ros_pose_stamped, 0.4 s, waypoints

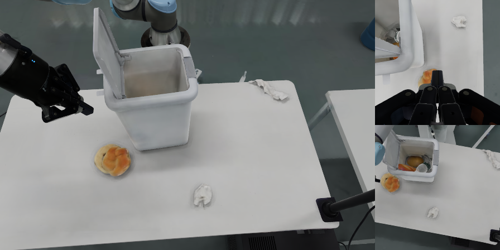R 635 165 412, -22 40 -89, 87 49 0, 0. Camera 797 476 864, -43 -19 -88, -42 91 1
pose: {position: {x: 0.6347, y: 0.1652, z: 0.4121}, orientation: {x: -0.491, y: -0.839, z: -0.120, w: 0.202}}
gripper: {position: 0.0000}

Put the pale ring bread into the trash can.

pose: {position: {x: 0.6477, y: 0.0690, z: 0.2745}, orientation: {x: -0.528, y: -0.728, z: -0.257, w: 0.354}}
gripper: {position: 0.0002}
